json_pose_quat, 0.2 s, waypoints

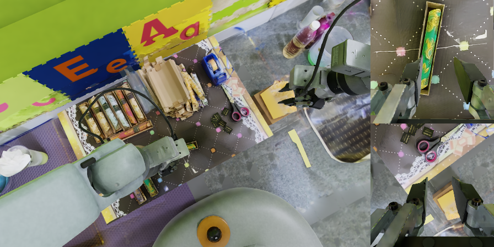R 362 -306 172, 21 27 -94, 83 -56 2, 28. L 359 2 47, -3 -31 -95, -100 6 1, 35. Camera 321 -17 753, 15 -7 -99, -45 -90 0
{"right": {"position": [0.362, -0.306, 0.172], "rotation": [0.073, -0.870, -0.461, -0.157], "gripper": 0.028}, "left": {"position": [0.359, 0.002, 0.047], "rotation": [0.120, 0.678, -0.717, 0.105], "gripper": 0.035}}

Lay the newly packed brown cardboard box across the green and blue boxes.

{"right": {"rotation": [0.074, -0.870, -0.461, -0.157]}, "left": {"position": [0.371, -0.005, 0.036], "rotation": [0.123, 0.620, -0.769, 0.096], "gripper": 0.036}}
